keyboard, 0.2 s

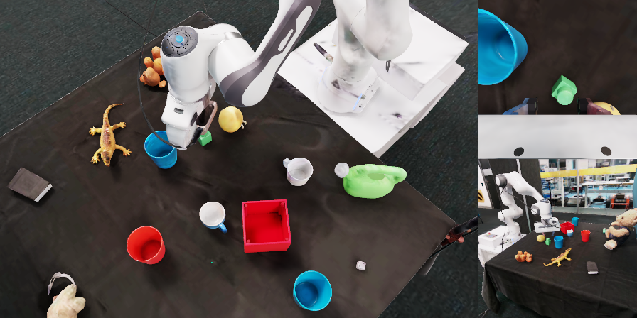R -105 760 481, 1 100 -1, 33 1 94, 49. Camera 851, 0 89 45, 100 0 0

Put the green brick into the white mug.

> f1 s1 x1
